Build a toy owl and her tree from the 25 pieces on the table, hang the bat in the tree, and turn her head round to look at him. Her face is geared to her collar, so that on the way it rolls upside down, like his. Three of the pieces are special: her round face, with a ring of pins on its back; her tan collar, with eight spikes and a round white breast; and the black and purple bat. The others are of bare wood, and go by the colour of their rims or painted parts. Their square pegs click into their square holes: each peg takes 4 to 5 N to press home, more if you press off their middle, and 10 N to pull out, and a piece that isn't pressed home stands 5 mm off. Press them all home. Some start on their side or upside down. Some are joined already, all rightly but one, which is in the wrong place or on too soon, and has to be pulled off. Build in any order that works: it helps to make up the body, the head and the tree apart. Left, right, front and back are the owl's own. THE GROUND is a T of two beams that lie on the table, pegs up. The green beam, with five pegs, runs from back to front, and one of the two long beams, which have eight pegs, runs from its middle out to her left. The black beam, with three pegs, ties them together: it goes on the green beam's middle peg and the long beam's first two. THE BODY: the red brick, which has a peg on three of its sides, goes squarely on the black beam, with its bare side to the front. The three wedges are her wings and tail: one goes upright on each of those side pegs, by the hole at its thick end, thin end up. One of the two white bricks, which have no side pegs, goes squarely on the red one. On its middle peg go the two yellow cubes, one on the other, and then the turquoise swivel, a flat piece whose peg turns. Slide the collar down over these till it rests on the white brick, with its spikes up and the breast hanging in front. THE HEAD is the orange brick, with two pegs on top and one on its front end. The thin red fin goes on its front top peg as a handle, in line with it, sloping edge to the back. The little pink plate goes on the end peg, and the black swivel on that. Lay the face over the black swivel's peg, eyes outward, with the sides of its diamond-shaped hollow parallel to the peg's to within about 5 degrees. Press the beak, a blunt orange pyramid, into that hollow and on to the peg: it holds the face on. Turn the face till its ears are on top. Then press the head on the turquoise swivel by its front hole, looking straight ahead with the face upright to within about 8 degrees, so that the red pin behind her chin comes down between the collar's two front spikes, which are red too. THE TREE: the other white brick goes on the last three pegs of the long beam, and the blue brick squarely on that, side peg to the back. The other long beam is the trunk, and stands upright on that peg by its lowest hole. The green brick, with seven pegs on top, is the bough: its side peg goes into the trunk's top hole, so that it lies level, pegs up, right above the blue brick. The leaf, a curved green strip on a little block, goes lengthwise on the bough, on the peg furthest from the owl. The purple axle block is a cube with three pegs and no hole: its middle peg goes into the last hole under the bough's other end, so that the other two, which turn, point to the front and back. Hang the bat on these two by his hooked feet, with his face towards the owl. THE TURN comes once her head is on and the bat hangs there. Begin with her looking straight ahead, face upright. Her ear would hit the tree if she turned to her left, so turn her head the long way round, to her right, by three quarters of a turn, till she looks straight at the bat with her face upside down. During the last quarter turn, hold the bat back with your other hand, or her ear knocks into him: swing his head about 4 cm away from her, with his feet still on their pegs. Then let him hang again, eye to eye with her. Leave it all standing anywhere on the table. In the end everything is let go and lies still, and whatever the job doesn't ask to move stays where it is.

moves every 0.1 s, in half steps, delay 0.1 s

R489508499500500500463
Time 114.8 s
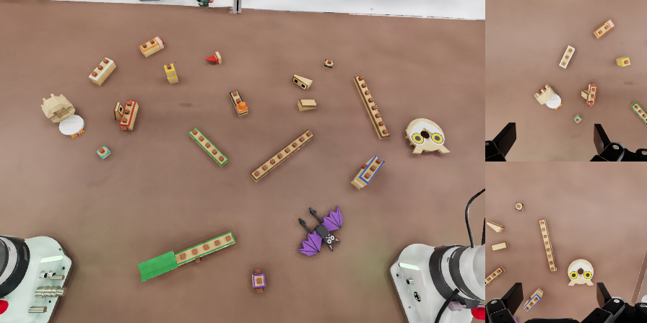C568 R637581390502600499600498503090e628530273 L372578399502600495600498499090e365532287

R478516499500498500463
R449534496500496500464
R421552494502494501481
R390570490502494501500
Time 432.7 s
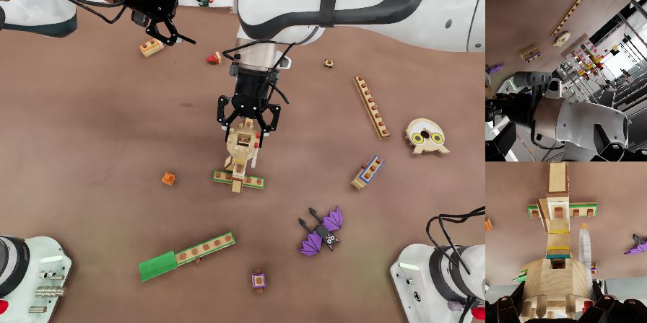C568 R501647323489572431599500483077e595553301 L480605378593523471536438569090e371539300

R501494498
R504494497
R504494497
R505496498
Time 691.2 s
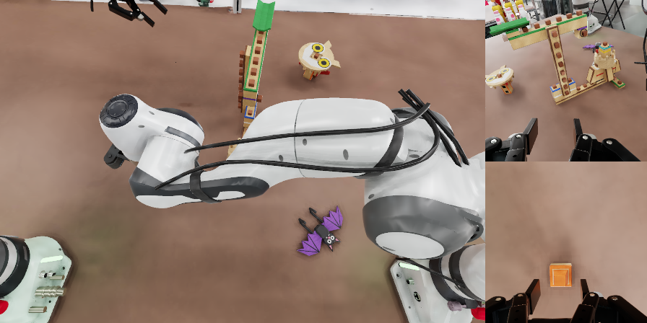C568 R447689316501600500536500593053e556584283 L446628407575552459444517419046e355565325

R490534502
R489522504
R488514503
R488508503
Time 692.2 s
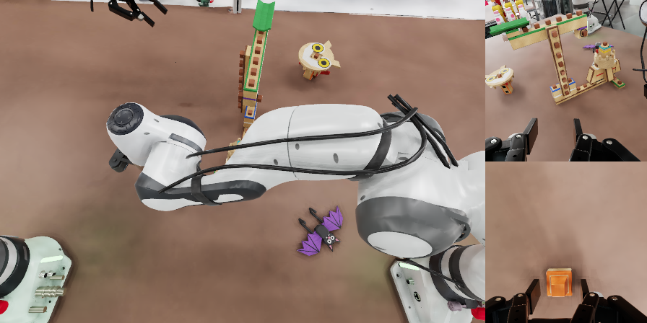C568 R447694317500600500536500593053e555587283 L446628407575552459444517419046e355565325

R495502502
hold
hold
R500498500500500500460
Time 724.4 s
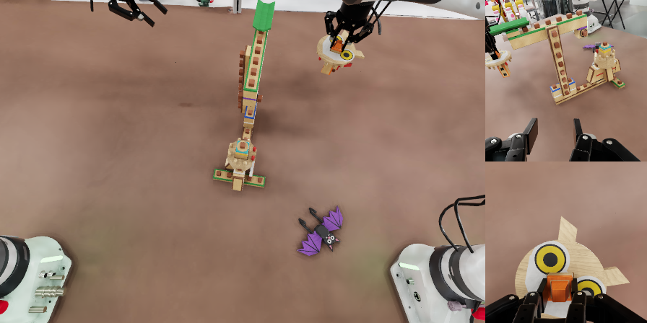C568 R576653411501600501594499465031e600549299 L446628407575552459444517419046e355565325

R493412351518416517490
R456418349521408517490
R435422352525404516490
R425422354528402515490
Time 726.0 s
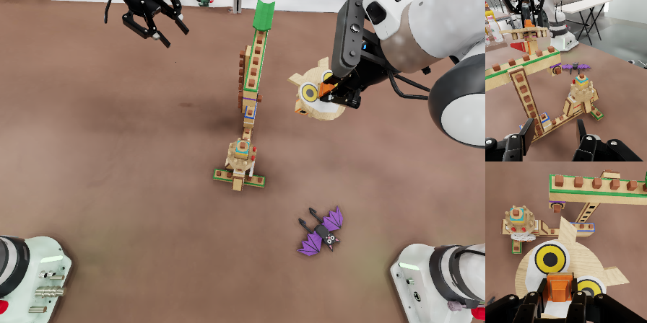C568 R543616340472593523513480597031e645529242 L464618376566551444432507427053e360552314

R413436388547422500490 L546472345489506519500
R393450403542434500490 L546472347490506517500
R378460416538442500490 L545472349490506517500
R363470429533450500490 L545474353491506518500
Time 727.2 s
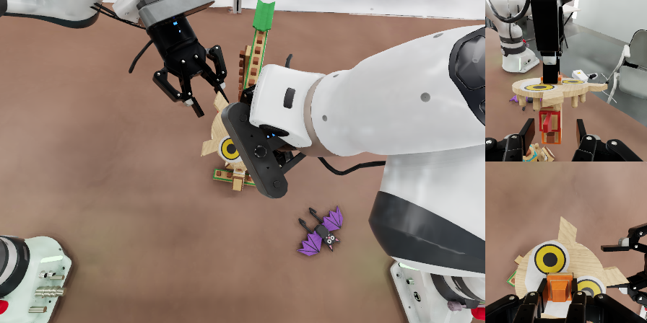C568 R499608311460586533453450573031e634527246 L486609324549551429422488438053e371536293

R488472497506492505490 L502508490502494505500
R489474495506492505490 L502504492503496504500
R489476495506492505490 L501500494503496504500
R492478494506492505490 L500500496503496504500
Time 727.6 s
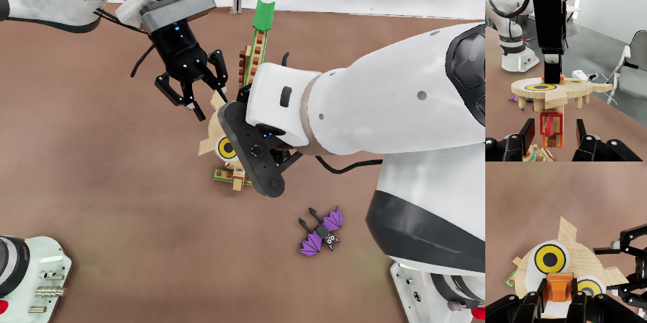C568 R498607311459585533452449572031e633527246 L487610323549551429423488438053e371535293

R497484496505496503490 L500500496503496504500
R504490497 L500500496503496504500
R506494501 L500500496503496504500
R510496502 L497502496
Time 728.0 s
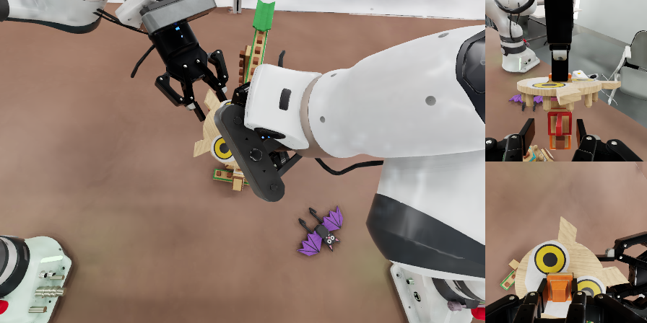C568 R496605310457584534451447569031e633527246 L487610323549551429423488437053e371535292

R509498504 L496502498
R508502502 L496502500
R507504499 L496502503
R506506496 L497500505
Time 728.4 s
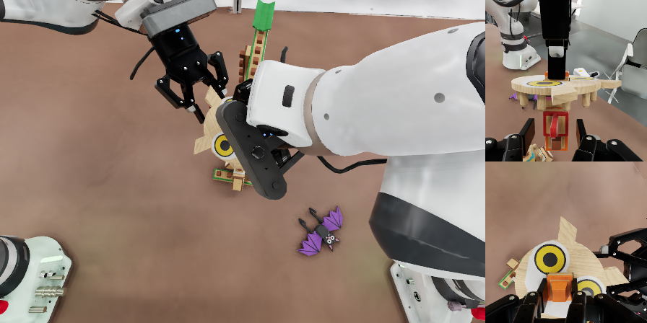C568 R497604311457583534451446569031e634527245 L487610322549553431424488436053e372534290

R505506498 L498500504
R504504497
hold
hold
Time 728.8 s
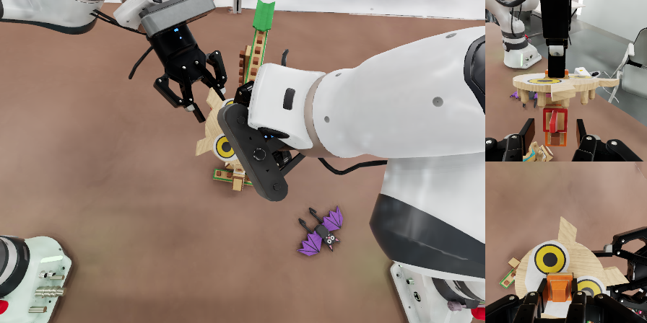C568 R497605311457584534451447569031e634527245 L486610322550553431424487436053e372534289

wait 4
L509506491
L517514482501500498500
L524522472
L530528465
L530530465
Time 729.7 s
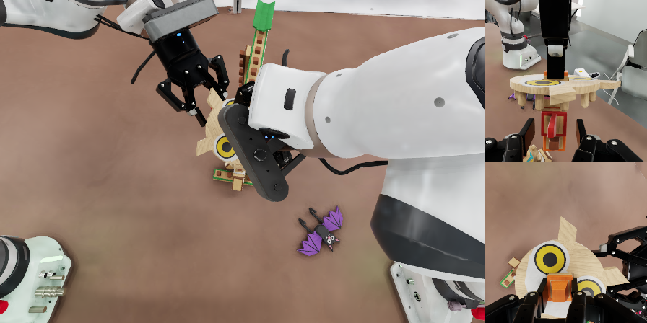C568 R498605311457584534451447569031e634527245 L488612320550552431425487436053e373534289

L528528469
L523524475
L519518483
L514514489
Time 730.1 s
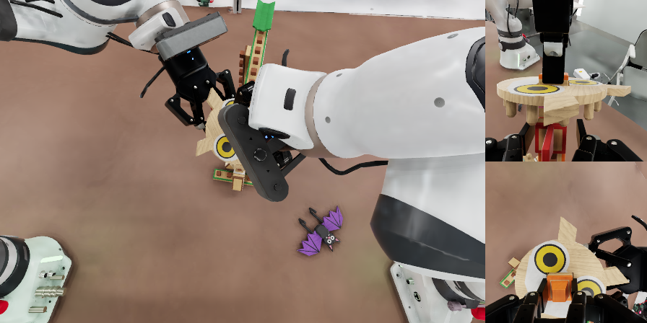C568 R498605311457584534451447569031e634527245 L491615315549552431425486436053e374534289

L512510493
L511506496
L507504499504502495500
L507504499504502495500
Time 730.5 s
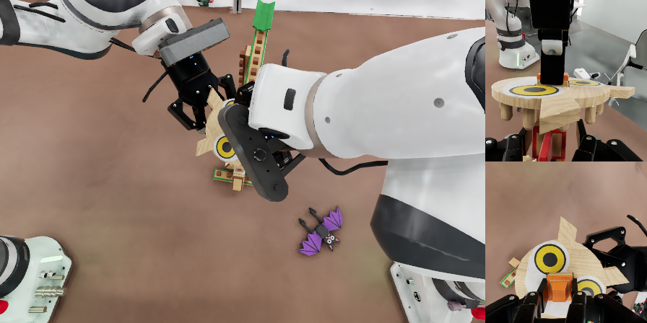C568 R498605311457584534451447569031e634527245 L492616314549553431425486435053e374534288

L507504499
L507502499
L505502498
L504500497
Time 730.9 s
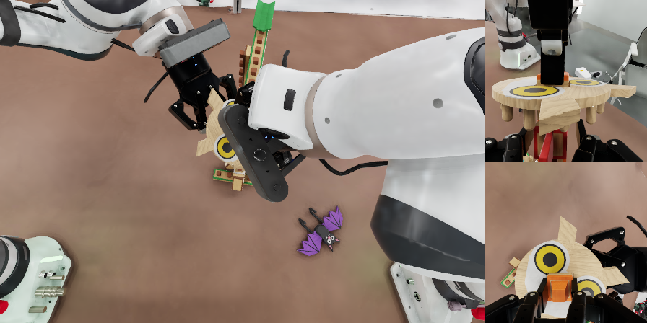C568 R498605311458584534451447569031e634527245 L493617314550553432424488436053e374534288

hold
hold
hold
R499498502 L501500498498500499460
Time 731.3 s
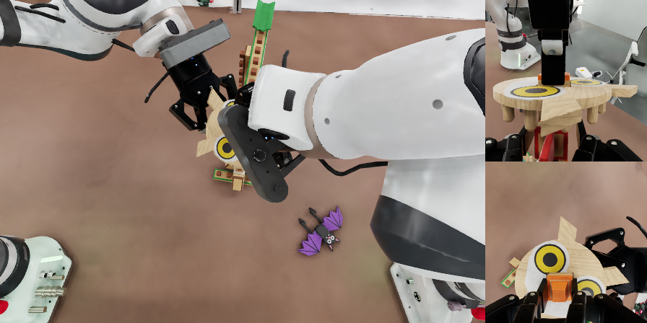C568 R498605310458584534451447569031e634527245 L493617314550553432424489436053e374534288

R499498502 L501500498498500499460
R499498502 L501500498498500499460
R499498502 L501500498498500499466
R498498504 L501500498497500501468
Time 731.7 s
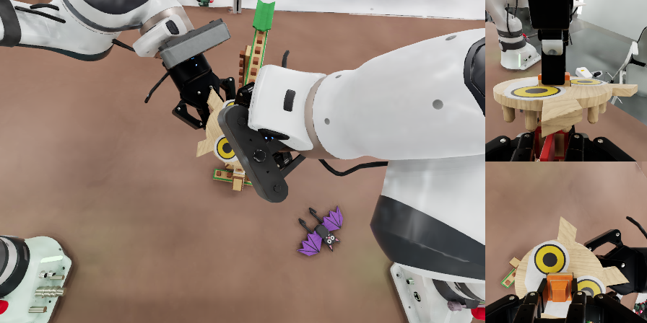C568 R498605310458584534451447569031e634527245 L493617314550553432424489436032e374534288

R498498504 L501500498497500501468
R498498504 L501500498497500501468
R498496504
R498496504
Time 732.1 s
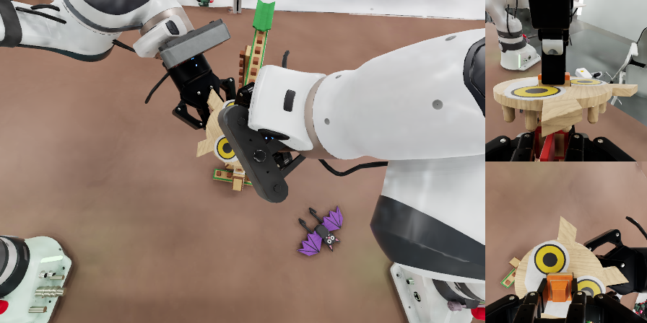C568 R498605310458584534451447569031e634527245 L493617314550552431424488436032e374534289

R498496504
R498496504
R498496504
R498496504
R498496504
R498496504
R498496504
R498496504
R498496504
R498496504
R499498502496508505490
R500498500492516507490
R500498500486528511490
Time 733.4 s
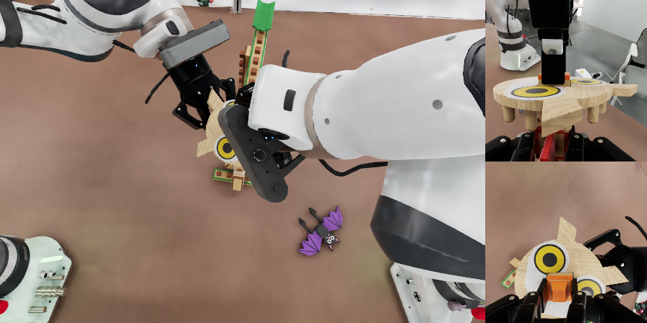C568 R498605310458584534453447571031e634527245 L493617314550552431424488436032e374534289

R500498500482536514490
R500498500482536514490
R500500500485532513490
R500500500486528511490
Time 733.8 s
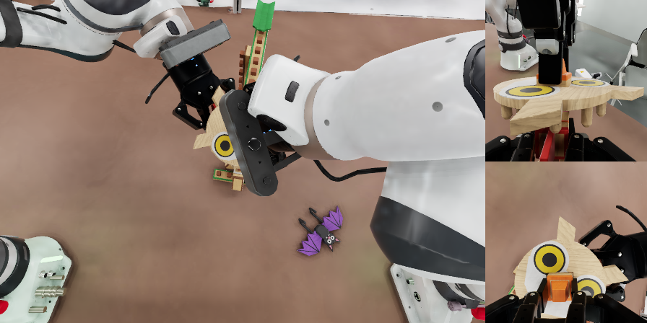C568 R498605310458584535468451581031e634527245 L493617314550552431424488436032e374534289

R500500500486526511490
R500500500486526511490
R500500500486526511490
R500500500486526511490
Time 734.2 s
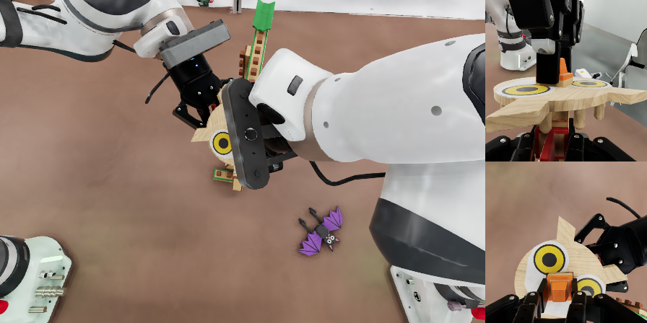C568 R498605310458584535481454587031e634527244 L493617314550552431424488436032e374534289

R500500500486524511490
R500500500482530514490
R500500500479538517490
R500500500479540517490
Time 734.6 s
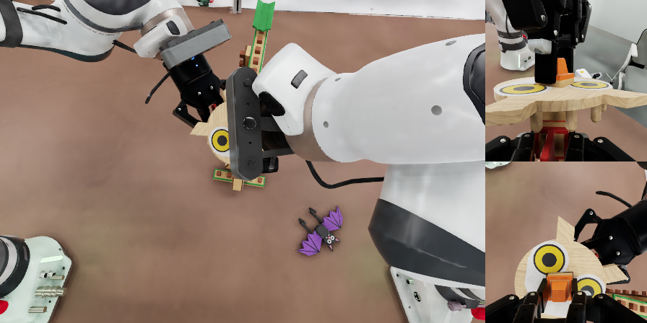C568 R498605310458584535496460591031e633527243 L493617314550552431425488436032e374534289

R500500500479538517490
R498500499482532514490
R498500499486526511490
R498500499490518506490
